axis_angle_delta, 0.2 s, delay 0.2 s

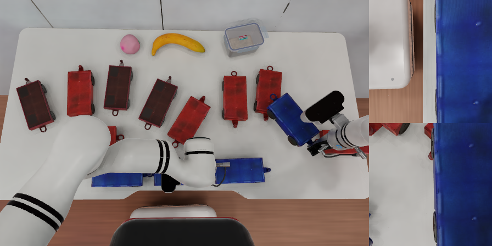R 276 -409 105, 5 -7 -100, 55 -83 9, 13. L 211 -108 38, 0 -17 -98, 100 0 0, 21. Camera 149 -8 858, 25 -3 -97, -2 -100 3

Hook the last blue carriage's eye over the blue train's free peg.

right position: -4.6 -5.3 -0.5; rotation: -0.01 0.00 1.00 39.5; gripper: 0.0
left position: 0.0 0.0 0.0; rotation: -0.01 0.98 0.21 0.1; gripper: 0.0
